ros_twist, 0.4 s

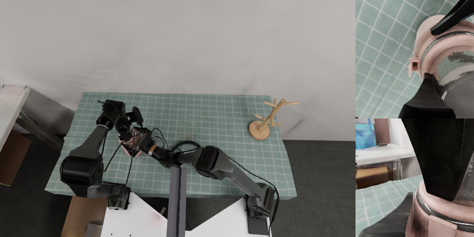R 254 281 157, 47 88 -4, 88 -47 0, 91. L 255 293 193, 3 6 -100, -90 -44 -5, 62. Camera -130 31 1024, 50 3 -87, 6 -100 0

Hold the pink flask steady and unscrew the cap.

right_twist: {linear: {x: 0.000, y: 0.000, z: 0.000}, angular: {x: 0.00, y: 0.00, z: 0.00}}
right_gripper: {position: 0.050}
left_twist: {linear: {x: -0.002, y: -0.001, z: 0.002}, angular: {x: -0.07, y: -0.11, z: 1.99}}
left_gripper: {position: 0.021}
